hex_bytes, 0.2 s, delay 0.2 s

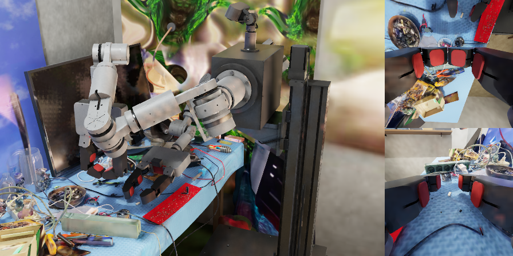R -215 824 1514, -47 25 -85, -87 1 49, 60. L -301 717 1419, 0 100 0, 93 0 -38, 0. Camera 866, 0 34 94, 100 0 0

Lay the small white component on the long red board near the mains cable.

7B880B7D57737E380B813800800800800800800FFF
